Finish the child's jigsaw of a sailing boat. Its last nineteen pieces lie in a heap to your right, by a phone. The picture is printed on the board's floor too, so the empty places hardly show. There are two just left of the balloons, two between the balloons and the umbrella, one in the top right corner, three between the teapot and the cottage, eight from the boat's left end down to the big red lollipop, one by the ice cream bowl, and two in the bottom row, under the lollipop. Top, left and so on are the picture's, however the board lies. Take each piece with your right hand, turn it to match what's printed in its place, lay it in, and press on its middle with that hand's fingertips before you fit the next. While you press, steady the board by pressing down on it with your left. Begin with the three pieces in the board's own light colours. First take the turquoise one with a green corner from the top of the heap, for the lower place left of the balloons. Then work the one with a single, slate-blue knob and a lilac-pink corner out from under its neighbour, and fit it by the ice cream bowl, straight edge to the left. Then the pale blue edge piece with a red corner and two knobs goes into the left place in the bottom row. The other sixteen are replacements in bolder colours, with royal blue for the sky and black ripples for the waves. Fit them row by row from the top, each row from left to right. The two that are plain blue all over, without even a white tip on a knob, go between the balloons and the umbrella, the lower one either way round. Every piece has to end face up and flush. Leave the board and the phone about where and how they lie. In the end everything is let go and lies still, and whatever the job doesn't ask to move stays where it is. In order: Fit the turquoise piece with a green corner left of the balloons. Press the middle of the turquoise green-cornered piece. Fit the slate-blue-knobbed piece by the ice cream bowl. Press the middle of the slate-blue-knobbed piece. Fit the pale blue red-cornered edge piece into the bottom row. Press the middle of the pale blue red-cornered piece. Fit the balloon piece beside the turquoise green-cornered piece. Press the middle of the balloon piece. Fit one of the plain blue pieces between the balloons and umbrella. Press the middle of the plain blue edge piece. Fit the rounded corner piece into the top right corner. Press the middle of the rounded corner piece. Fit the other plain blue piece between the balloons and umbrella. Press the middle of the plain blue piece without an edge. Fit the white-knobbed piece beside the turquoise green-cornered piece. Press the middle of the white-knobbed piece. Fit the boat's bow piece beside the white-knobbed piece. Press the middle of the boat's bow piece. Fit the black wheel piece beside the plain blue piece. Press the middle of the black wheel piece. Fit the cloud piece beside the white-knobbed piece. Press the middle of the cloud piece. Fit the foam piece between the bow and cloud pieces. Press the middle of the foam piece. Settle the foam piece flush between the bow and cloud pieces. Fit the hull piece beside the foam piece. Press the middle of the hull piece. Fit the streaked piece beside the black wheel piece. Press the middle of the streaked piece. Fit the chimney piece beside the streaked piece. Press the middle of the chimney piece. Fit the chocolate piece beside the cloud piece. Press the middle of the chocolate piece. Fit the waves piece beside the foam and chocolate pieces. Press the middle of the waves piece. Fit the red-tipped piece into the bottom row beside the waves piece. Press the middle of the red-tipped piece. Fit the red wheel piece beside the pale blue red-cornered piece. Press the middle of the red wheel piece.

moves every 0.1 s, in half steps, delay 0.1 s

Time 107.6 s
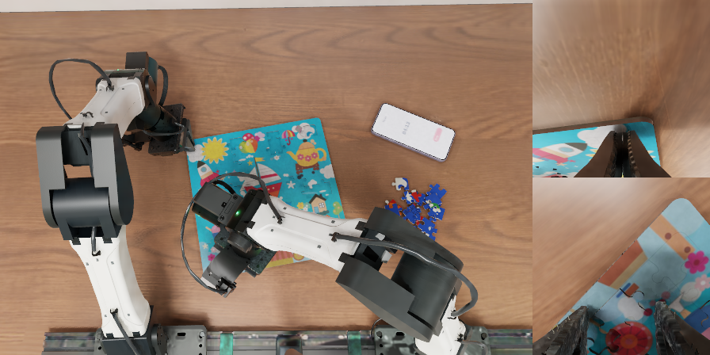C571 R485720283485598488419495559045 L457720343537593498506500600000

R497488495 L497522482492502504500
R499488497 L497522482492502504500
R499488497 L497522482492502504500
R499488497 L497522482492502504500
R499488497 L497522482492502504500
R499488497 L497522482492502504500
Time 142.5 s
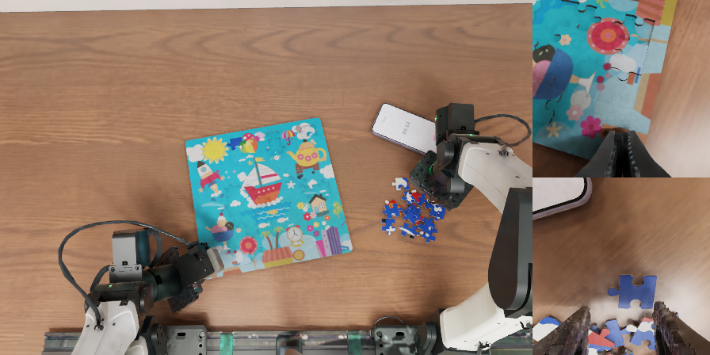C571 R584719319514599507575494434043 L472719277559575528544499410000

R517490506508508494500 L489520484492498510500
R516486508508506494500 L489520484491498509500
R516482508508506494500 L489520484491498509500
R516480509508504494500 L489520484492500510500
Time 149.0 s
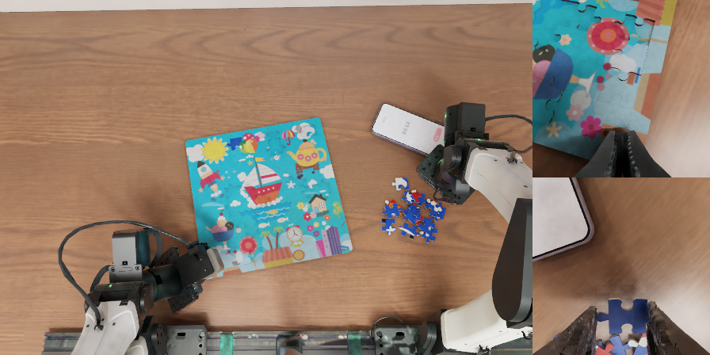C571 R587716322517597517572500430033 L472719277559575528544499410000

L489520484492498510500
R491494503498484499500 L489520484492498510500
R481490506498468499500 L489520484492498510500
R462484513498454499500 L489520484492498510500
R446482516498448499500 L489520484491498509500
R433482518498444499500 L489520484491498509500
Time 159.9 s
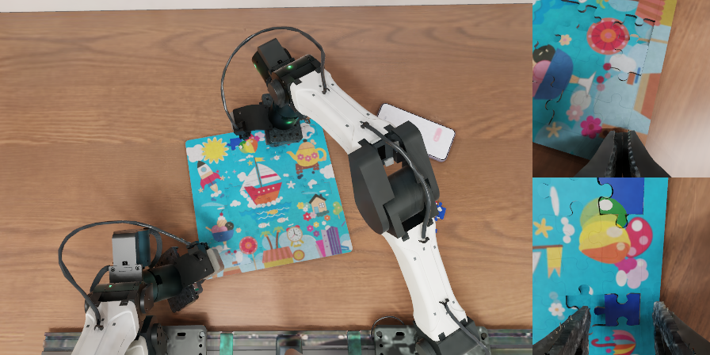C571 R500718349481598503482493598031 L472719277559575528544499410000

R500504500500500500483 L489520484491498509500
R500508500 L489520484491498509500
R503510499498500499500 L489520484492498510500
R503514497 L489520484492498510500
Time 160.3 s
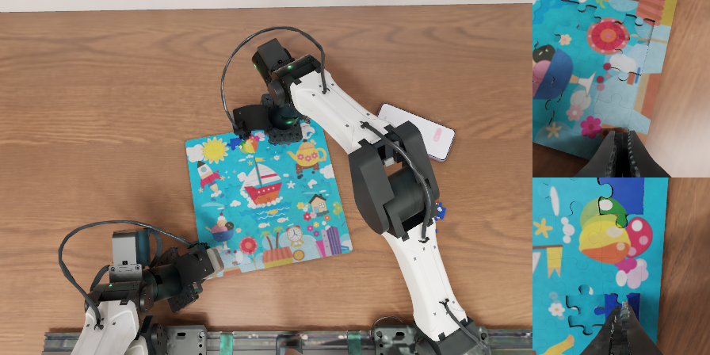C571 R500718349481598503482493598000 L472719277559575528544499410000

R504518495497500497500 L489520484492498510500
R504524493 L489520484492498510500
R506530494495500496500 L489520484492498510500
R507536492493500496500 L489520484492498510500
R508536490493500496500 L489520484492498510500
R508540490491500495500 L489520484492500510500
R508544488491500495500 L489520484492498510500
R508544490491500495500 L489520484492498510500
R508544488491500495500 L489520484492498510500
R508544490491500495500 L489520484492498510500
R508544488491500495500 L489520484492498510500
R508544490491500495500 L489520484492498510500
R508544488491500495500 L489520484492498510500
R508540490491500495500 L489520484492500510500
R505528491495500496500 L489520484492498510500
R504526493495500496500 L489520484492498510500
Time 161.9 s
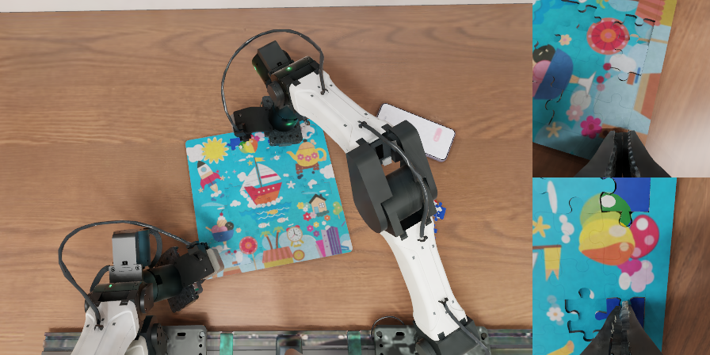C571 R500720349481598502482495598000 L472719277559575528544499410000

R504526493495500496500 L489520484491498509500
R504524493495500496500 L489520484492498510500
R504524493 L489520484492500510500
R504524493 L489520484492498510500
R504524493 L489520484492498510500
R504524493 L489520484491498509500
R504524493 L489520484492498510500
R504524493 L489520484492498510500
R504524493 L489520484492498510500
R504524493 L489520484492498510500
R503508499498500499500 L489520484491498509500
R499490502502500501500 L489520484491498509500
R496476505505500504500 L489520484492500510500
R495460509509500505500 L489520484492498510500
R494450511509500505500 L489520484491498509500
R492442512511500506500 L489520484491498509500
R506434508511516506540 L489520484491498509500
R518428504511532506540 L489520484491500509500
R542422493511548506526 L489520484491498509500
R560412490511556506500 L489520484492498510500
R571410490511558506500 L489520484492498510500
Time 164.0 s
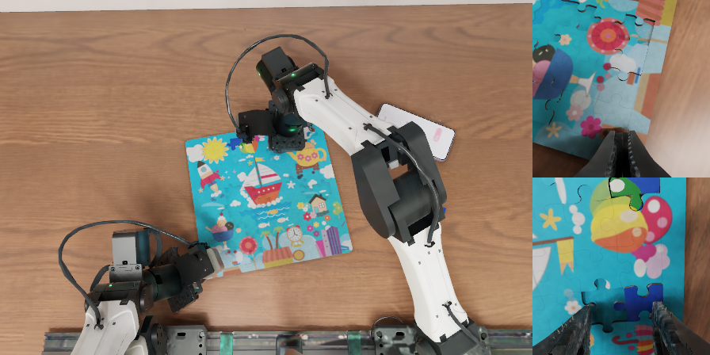C571 R504720345483599503495496600042 L472719277559575528544499410000

R581412497513562506500 L489520484492498510500
R583422496513562504500 L489520484492498510500
R583430492511562504500 L489520484492498510500
R582436489511560504500 L489520484492498510500
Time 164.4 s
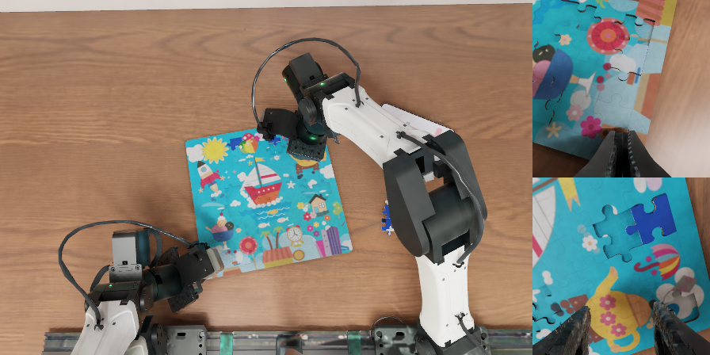C571 R517715341486599507523496597043 L472719277559575528544499410000

R583440490513560506500 L489520484492498510500
R583442490513560504500 L489520484492500510500
R584446488513562504500 L489520484492498510500
R582450489513560504500 L489520484492498510500
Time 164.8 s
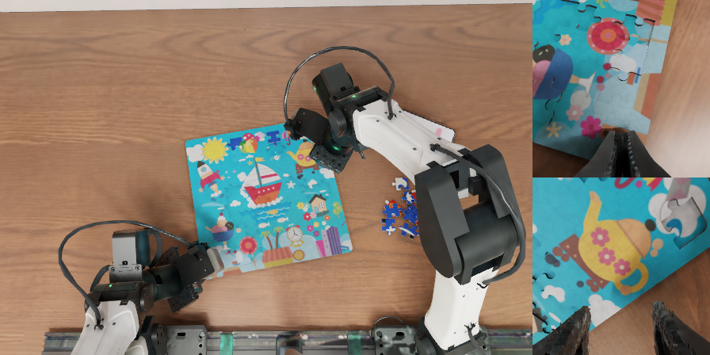C571 R530713336490599510550496587043 L472719277559575528544499410000

R584454488513560504500 L489520484491498509500
R584458488513560504500 L489520484492498510500
R584462488513560504500 L489520484492500510500
R584466488513560504500 L487520483492498510500
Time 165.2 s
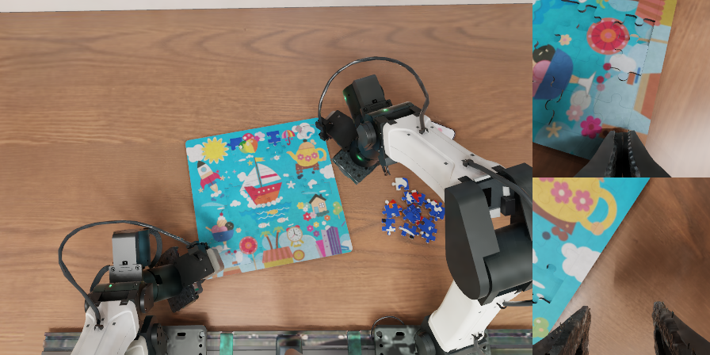C571 R543713331493599513573496568043 L472719277559575528544499410000

R584470488512560502500 L489520484492498510500
R582476487512560502500 L489520484491498509500
R575480491514554503500 L489520484492498510500
R556476496515542501500 L489520484492500510500
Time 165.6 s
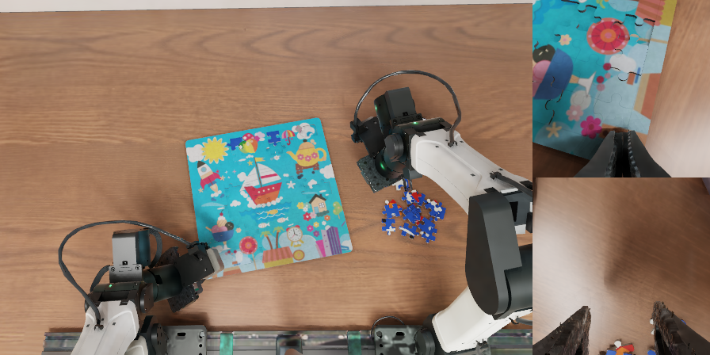C571 R556715326497599513590496544043 L472719277559575528544499410000

R544478500515538501500 L489520484492498510500
R539478504515536501500 L489520484492498510500
R539480504515534501500 L489520484491498509500
R534478505515530501500 L489520484492498510500
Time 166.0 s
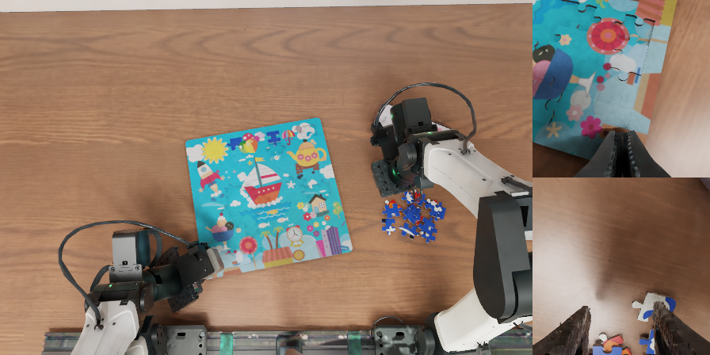C571 R562718323500599513596496527043 L472719277559575528544499410000

R529478508515534499500 L489520484492498510500
R524476510515536499500 L489520484492498510500
R522476511515540499500 L489520484492498510500
R520478511513530498500 L489520484492498510500
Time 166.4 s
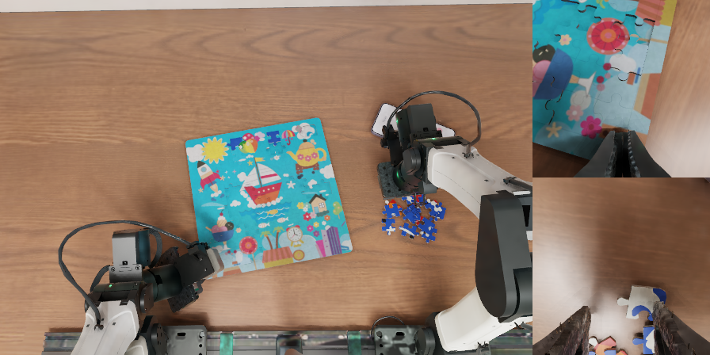C571 R565720322502599513599496513043 L472719277559575528544499410000

R517482512513520498500 L489520484492498510500
R515482513513512498500 L489520484492498510500
R513484511511508499500 L489520484492498510500
R512482508509508499500 L489520484492498510500
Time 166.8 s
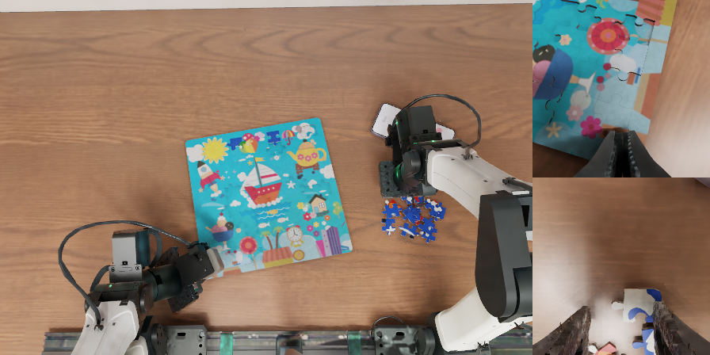C571 R566721322504599515600496505043 L472719277559575528544499410000

R511482510509506499500 L489520484492498510500
R510482508509506499500 L489520484492498510500
R510482508509504499500 L489520484492498510500
R510482508509504499500 L489520484491498509500
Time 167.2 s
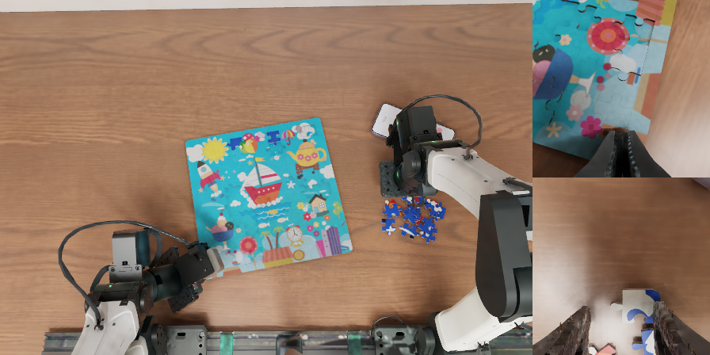C571 R566721322504599515600496504043 L472719277559575528544499410000

R511480510509504499500 L489520484491498509500
R509480509507504498500 L489520484492500510500
R508480509507502498500 L489520484492498510500
R504484508507502498500 L489520484491498509500
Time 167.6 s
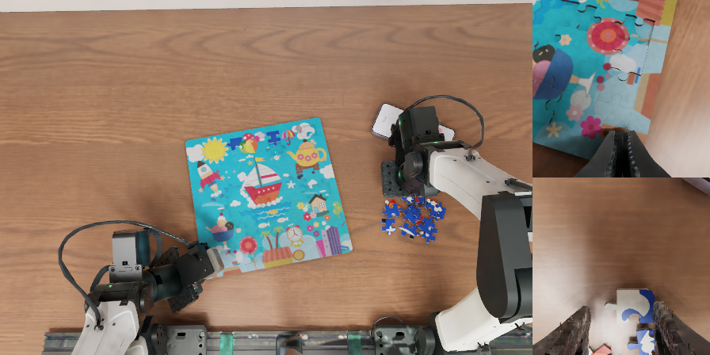C571 R567720323504599516600495502043 L472719277559575528544499410000

R501490504 L489520484491498509500
R500496500 L489520484492498510500
L489520484492498510500
L489520484491498509500
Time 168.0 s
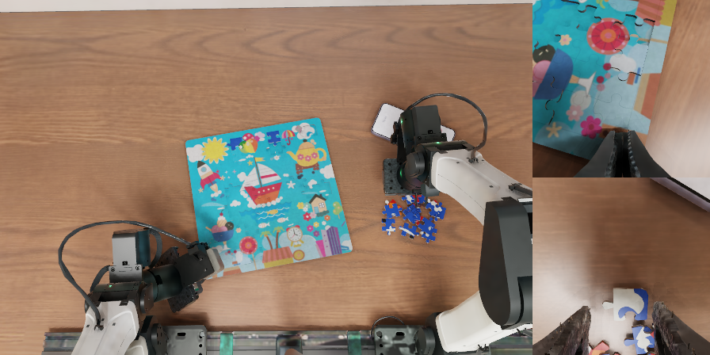C571 R568719323505598519600495501043 L472719277559575528544499410000

L489520484491498509500
L489520484491498509500
R501504503 L489520484492498510500
R503510503 L489520484491500509500
R506514502500502500500 L489520484491498509500
R505520497 L489520484491498509500
R506524496 L489520484492498510500
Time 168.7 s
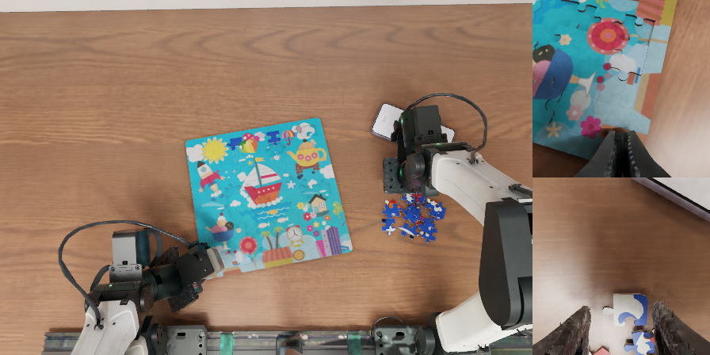C571 R568719324505598521600495501043 L472719277559575528544499410000

R504522493494500500500 L489520484492498510500
R505522491492500499500 L489520484492498510500
R503522491492500499500 L489520484492498510500
R503520491492500499500 L487520483492498510500
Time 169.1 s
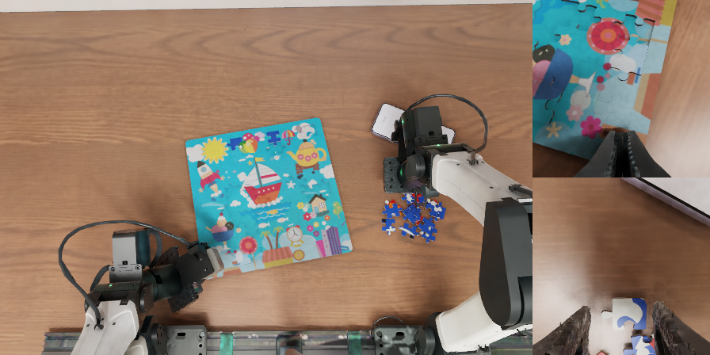C571 R568719325505597522600495500043 L472719277559575528544499410000

R503522491492500499500 L489520484492498510500
R503522491492500499500 L489520484492500510500
R503516492494500500500 L489520484492498510500
R501508496 L489520484492498510500
L489520484492498510500
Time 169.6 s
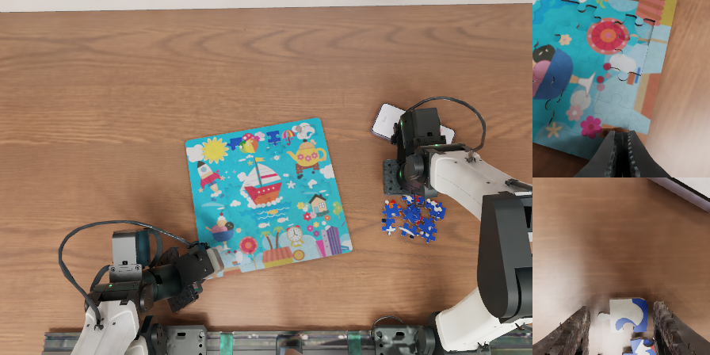C571 R568721324505598520600495500043 L472719277559575528544499410000

L489520484492498510500
L489520484492498510500
L487520483492498510500
L489520484492498510500
R500502500500500500487 L489520484492500510500
R500502500500500500487 L489520484492498510500
R502502501498500499493 L489520484492498510500
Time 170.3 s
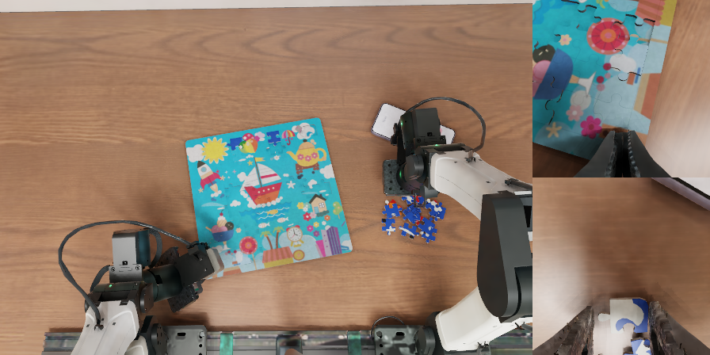C571 R568721324505598519600495500035 L472719277559575528544499410000

R503500499 L489520484492498510500
L489520484492498510500
L489520484492498510500
R501492504502500501507 L489520484492498510500
R501482509506500500500 L487520483491498509500
R499470515510500501500 L489520484492498510500
R500456519515500501500 L489520484492500510500
R500458519515500501500 L489520484491498509500
R498458518515500501500 L489520484492498510500
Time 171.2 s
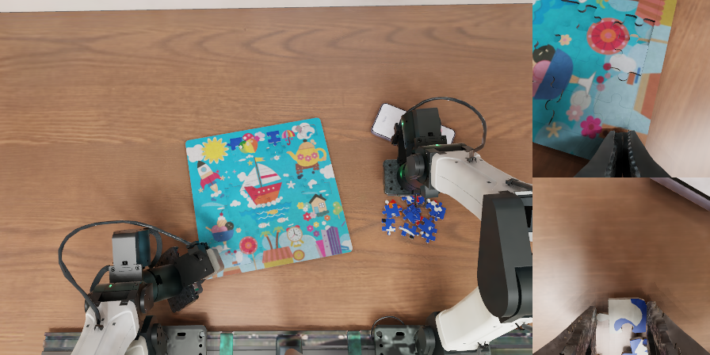C571 R568721324505598520600495500033 L472719277559575528544499410000

R497464516513500500500 L489520484491498509500
R497468516512500502500 L489520484492498510500
R497468516512498502500 L489520484492500510500
R497468516512498502500 L489520484492500510500
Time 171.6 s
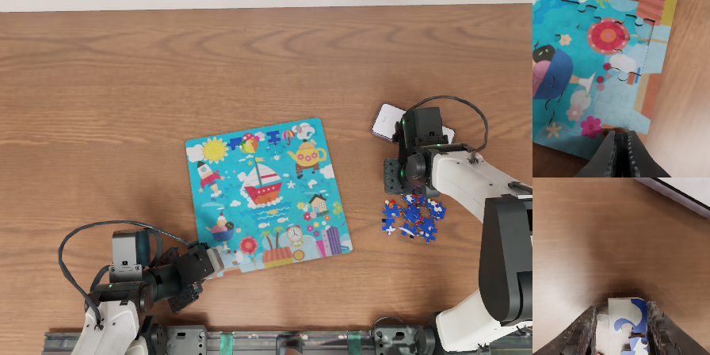C571 R568720324505598521600495500033 L472719277559575528544499410000

R496474511510498501500 L489520484492498510500
R497486508 L489520484491498509500
R497494503 L489520484491498509500
L487520483492498510500
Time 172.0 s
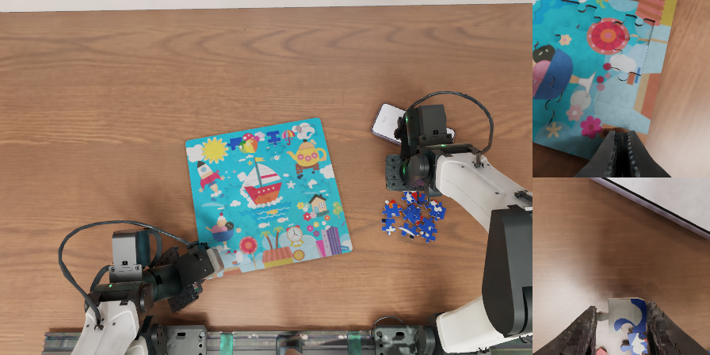C571 R568716326505597525600495500033 L472719277559575528544499410000

L489520484492498510500
L489520484492500510500
L489520484491498509500
R479486514499496502500 L489520484492498510500
R458474524497494501500 L489520484491498509500
R437468542499492502500 L489520484492498510500
R421474554499494502500 L489520484492498510500
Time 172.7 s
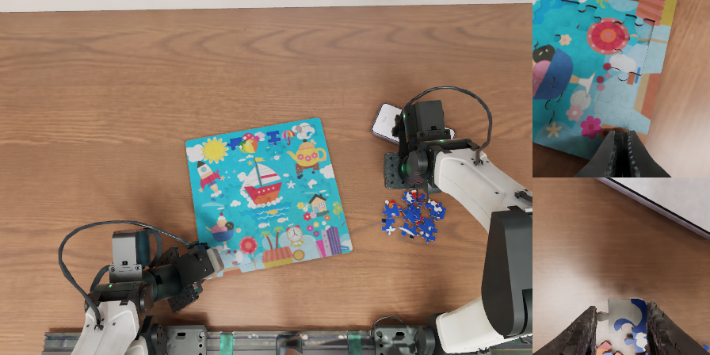C571 R566713327504597525600495503033 L472719277559575528544499410000

R420490549496496501500 L489520484492500510500
R442502534 L489520484492498510500
R444506534496502499500 L489520484492498510500
R439506539494502498500 L489520484491498509500
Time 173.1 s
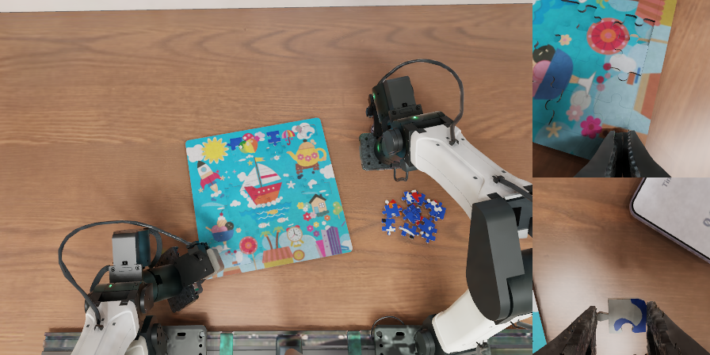C571 R554709335501597525600497508033 L472719277559575528544499410000

R424508546494500498500 L489520484492498510500
R439510537 L489520484492500510500
R442516535497502497500 L489520484492498510500
R439518537495500496500 L489520484491498509500
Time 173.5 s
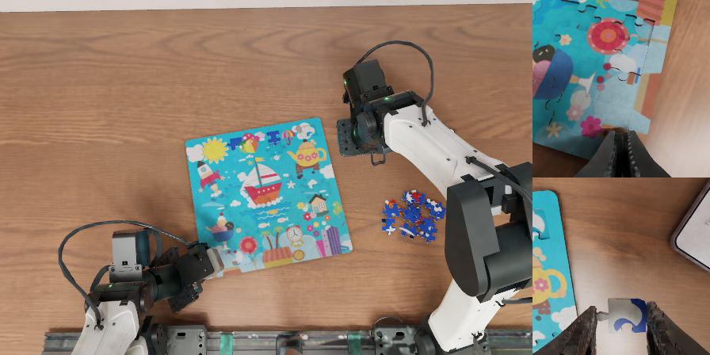C571 R543708341500597524599497511033 L472719277559575528544499410000

R426522545495498496500 L487520483491498509500
R440522535 L489520484492500510500
R445526532495500496500 L489520484492500510500
R450528530495500496500 L489520482491500509500
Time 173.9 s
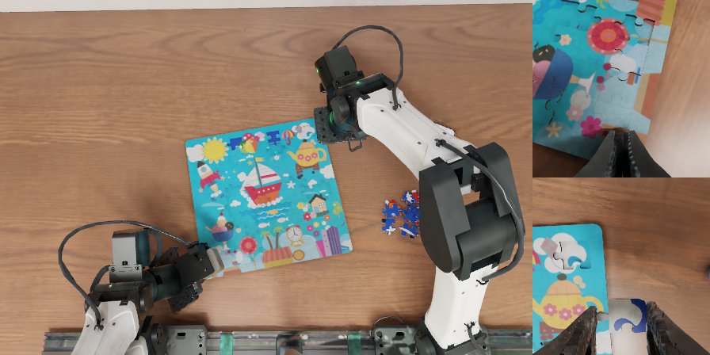C571 R533708347499597523599497514033 L472719277559575528544499410000

R448532531 L489520484491498509500
R454532523495500496500 L489520484491498509500
R468530515495502496500 L489520484491498509500
R475532513495500496500 L489520484491498509500
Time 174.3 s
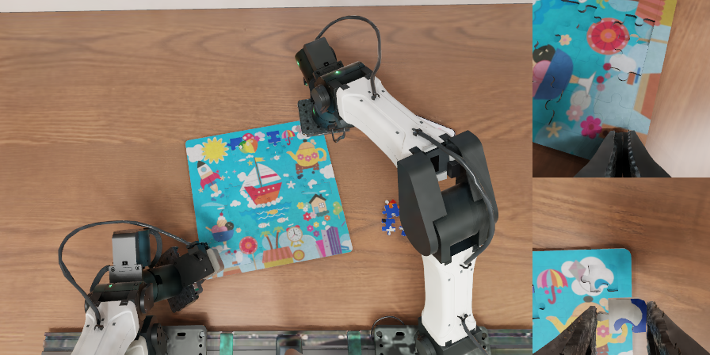C571 R526710352499597522599498516033 L472719277559575528544499410000

R478534510495498496500 L489520484492498510500
R479534508495498496500 L489520484492498510500
R479536506493496496500 L487520483492498510500
R480532504493496496500 L489520484492498510500
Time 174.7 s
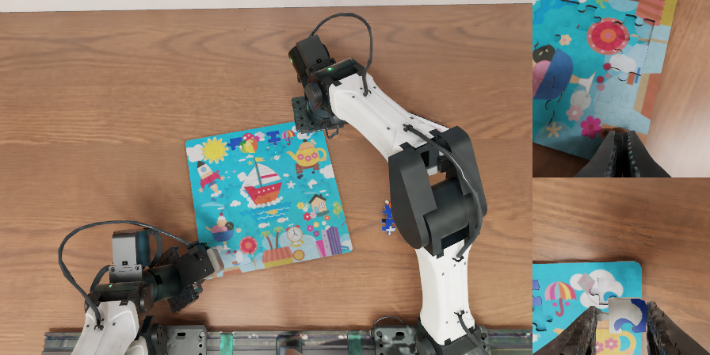C571 R524712354499598522599498517033 L472719277559575528544499410000

R485534501495498496500 L489520484492500510500
R488536498495498496500 L489520484491498509500
R491538497 L489520484491498509500
R491540497 L489520484491498509500
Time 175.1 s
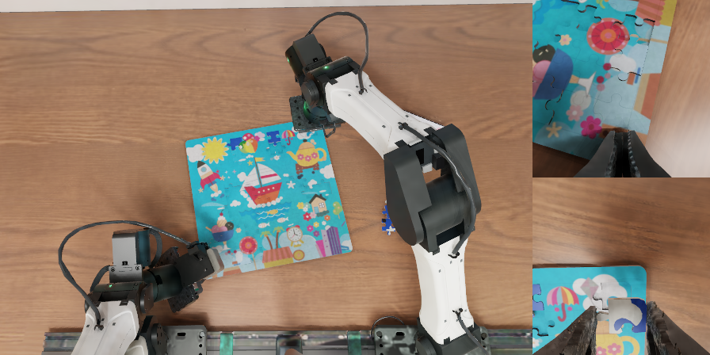C571 R523713355499598521599497517033 L472719277559575528544499410000

R491536497 L489520484492498510500
R491534497 L489520484492498510500
R491534495 L489520484492500510500
R491534495 L487520483491498509500
R491534495 L489520484491498509500
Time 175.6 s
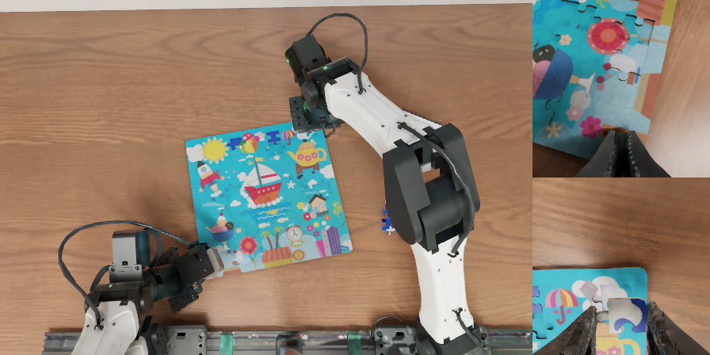C571 R523714355499598521598497517033 L472719277559575528544499410000

R492526497 L489520484491500509500
R495512503 L489520482491500509500
R498498506 L489520484491498509500
R497494508 L489520482492500510500
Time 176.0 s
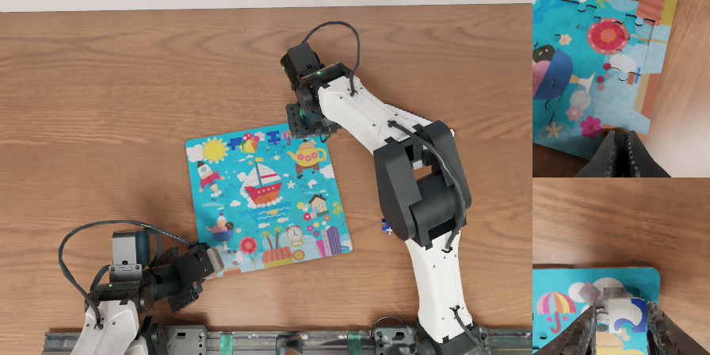C571 R522718353500598518598496518033 L472719277559575528544499410000

R501494504 L489520484492498510500
R501496503 L489520484492498510500
L487520483492498510500
L487520483492498510500
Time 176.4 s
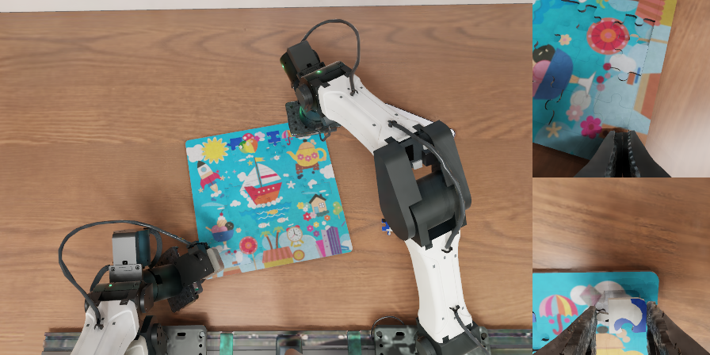C571 R521718354500598519598496518033 L472719277559575528544499410000

R498502499 L489520484492500510500
R498506499 L489520482492500510500
R496508499 L489520482492498510500
R497510495 L489520484492498510500
R498514493 L489520484492498510500
R500514494 L487520483491498509500
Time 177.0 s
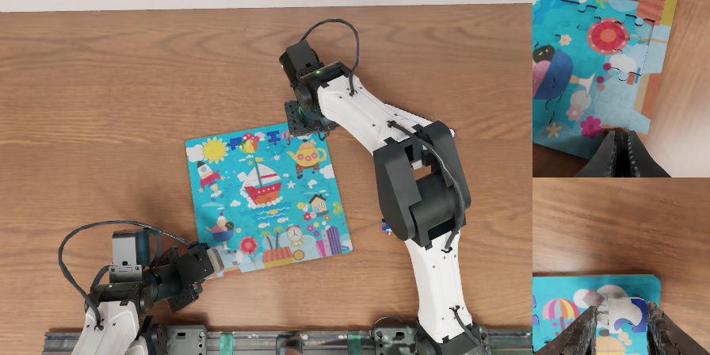C571 R521717355500598520598496518033 L472719277559575528544500410000

R503514492 L489520484491500509500
R503516491 L489520484491500509500
R503514492 L489520482491500509500
R503514491 L489520482492500510500
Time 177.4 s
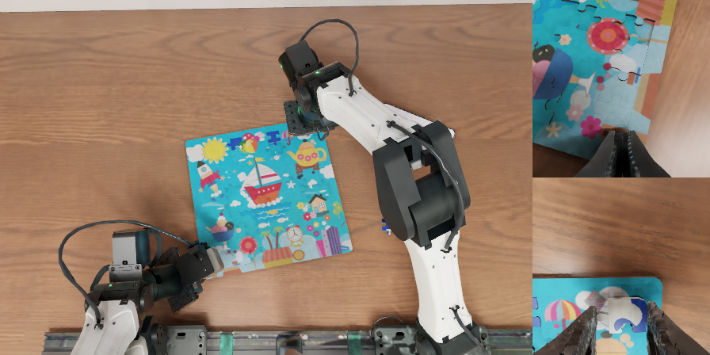C571 R520717355500598521598496519033 L472719277559575528544499410000

R503514491 L489520482492500510500
R503512492 L489520484492498510500
R503510492 L489520484492498510500
R503508492 L489520484492498510500
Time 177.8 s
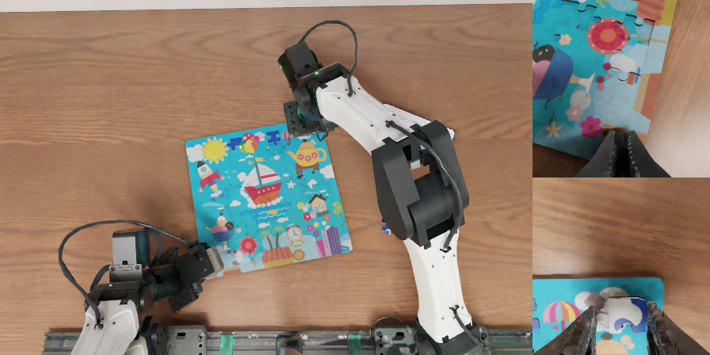C571 R520718355500598520598496518033 L472719277559575528544499410000

R502506494 L489520484492498510500
R504504495 L487520483492498510500
R504504495 L487520483492498510500
R504504495 L489520484492500510500
R504504495 L489520482492500510500
R503502497 L489520482492500510500
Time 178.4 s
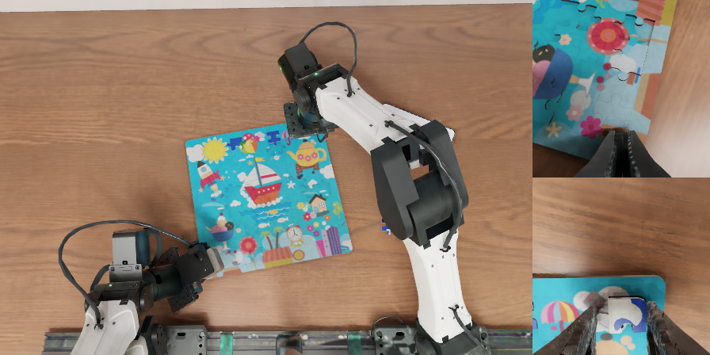C571 R521719354500598519598496518033 L472719277559575528544499410000

L489520484492498510500
L489520484492498510500
L487520483492498510500
R500498500500500500514 L487520483492498510500
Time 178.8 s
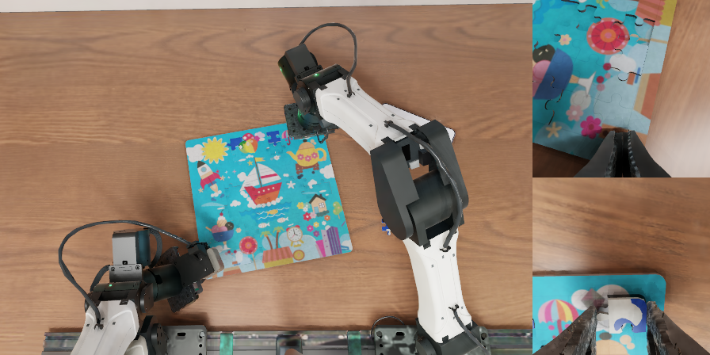C571 R521719354500598519598496518033 L472719277559575528544499410000

R499498502500500500509 L489520484492498510500
R499494502503500499500 L489520482492500510500
R499490504504502499500 L489520484492498510500
R498490506 L489520484492498510500
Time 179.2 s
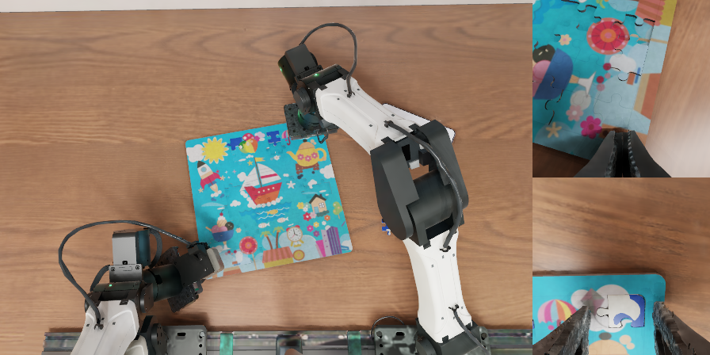C571 R521719354501598519598496518043 L472719277559575528544499410000

R497490508 L487520483492498510500
R495490509 L489520484492498510500
R495490509 L489520484492500510500
R493490508 L489520484492498510500
R495490509 L487520483492498510500
R495490509 L487520483492498510500
R494490506 L489520484492500510500
R493490508 L489520482492500510500
R494490506 L489520482492500510500
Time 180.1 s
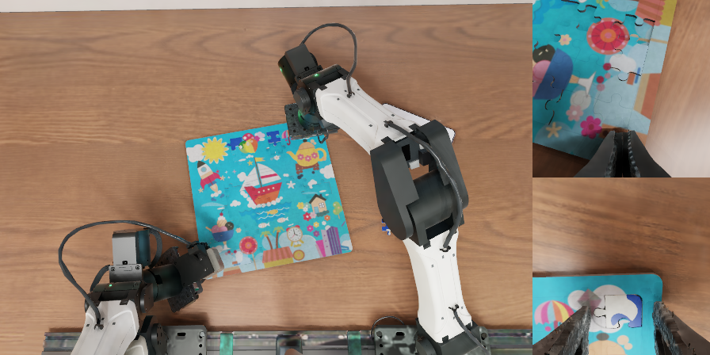C571 R521719354502598519598495517043 L472719277559575528544499410000

R496490507 L489520484492498510500
R496490507 L489520484492498510500
R496490507 L487520483492498510500
R498492506 L487520483492498510500
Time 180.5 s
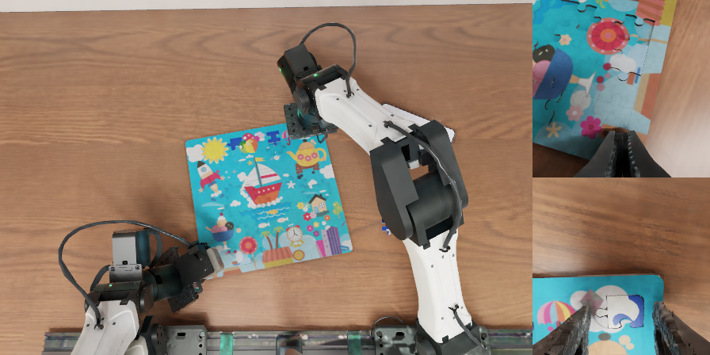C571 R521719354501598520598495517043 L472719277559575528544499410000

R499496504 L489520484492498510500
L489520482492500510500
L489520484492498510500
L489520484492498510500
L487520483492498510500
R500500500500500500460 L487520483492498510500
R499500502500500500460 L489520484492500510500
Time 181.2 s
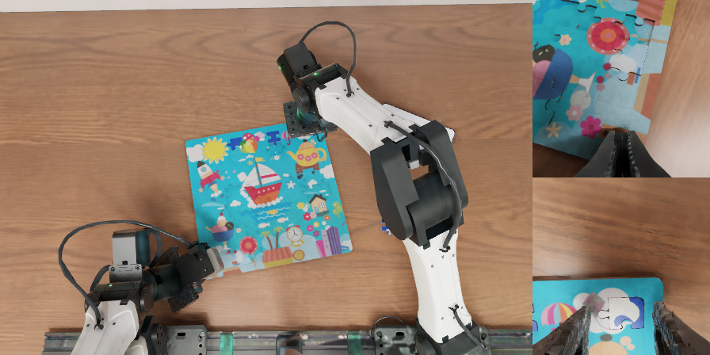C571 R521718355501598521598495517031 L472719277559575528544499410000

R500502500500500500483 L489520482492500510500
R501506498 L489520482492498510500
R503512497496500499500 L489520484492498510500
R504514495 L489520484491498509500
